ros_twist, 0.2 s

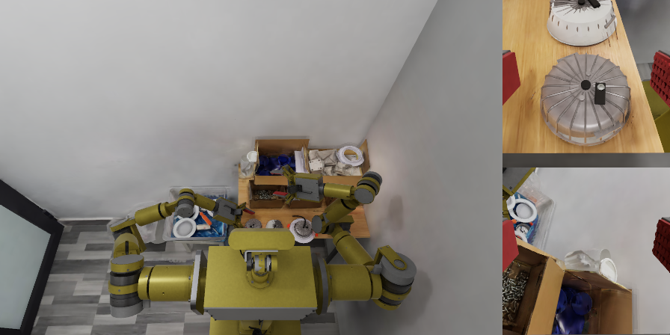R 378 -63 335, 41 78 -47, 62 13 77, 81. L 330 17 57, -8 -79 -61, -99 10 0, 81. Camera -183 30 1258, 56 -1 -83, 0 -100 0

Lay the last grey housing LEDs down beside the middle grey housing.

right_twist: {linear: {x: 0.000, y: 0.000, z: 0.000}, angular: {x: 0.00, y: 0.00, z: 0.00}}
right_gripper: {position: 0.083}
left_twist: {linear: {x: 0.029, y: 0.102, z: 0.173}, angular: {x: 0.00, y: 0.00, z: 0.00}}
left_gripper: {position: 0.083}
